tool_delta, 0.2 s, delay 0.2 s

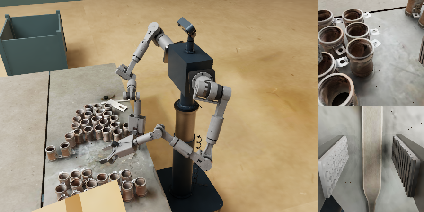R -140 1234 1377, -7 98 -19, -95 -1 30, 41. L -293 1084 1132, -89 47 1, 1 -1 100, 81. Base. Camera 1260, 0 56 83, 100 0 0

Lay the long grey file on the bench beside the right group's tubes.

R501503507499500503501 L500500500500500500500 B500500500
